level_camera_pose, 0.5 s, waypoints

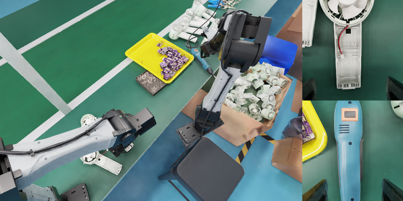R 290 626 642, -13 94 32, 92 0 40, 59. L -115 624 190, -20 95 25, 67 -6 74, 77. Camera 698, -1 87 50, 100 1 0
R573657410487594532592500540059 L471656297480595525567494574077

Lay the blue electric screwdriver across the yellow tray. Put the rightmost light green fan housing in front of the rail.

R570673410486595530591501540058 L468672299478595523566497575076
